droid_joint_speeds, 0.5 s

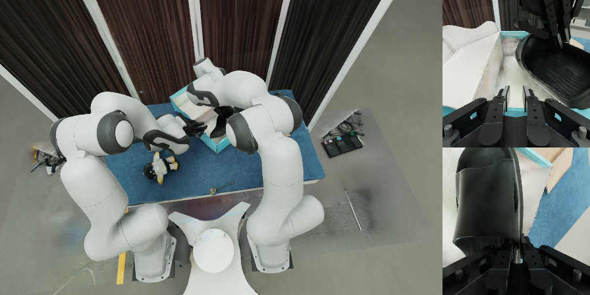R joints 16 31 4 -97 -16 101 15, 540 -124 142, -34 -38 -86, -46 -73 50, 8. L joints 21 26 -35 -134 -127 145 125, 542 17 104, 53 -71 -46, -80 -60 0, 20. Camera -137 -40 1133, 47 -3 -88, -7 -100 -1

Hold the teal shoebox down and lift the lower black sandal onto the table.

[-0.03, -0.28, 0.05, -0.06, -0.02, -0.12, -0.27, 1.00, 0.00, 0.00, 0.00, 0.00, 0.00, 0.00, 0.00, 0.76]
